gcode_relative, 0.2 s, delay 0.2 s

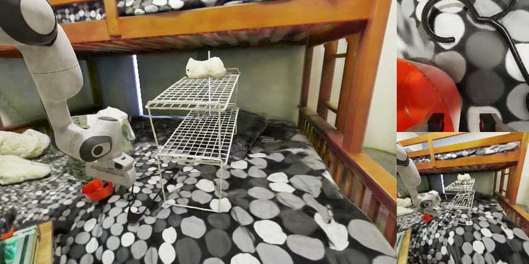R 326 360 51, -10 12 -99, 68 -72 -16, 33. Camera 251 -450 491, 50 82 -30, 85 -53 -4

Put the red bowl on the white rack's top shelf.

G91 G1 X0.0 Y0.3 Z0.1 A0.0 B0.0 C0.0 S9.8
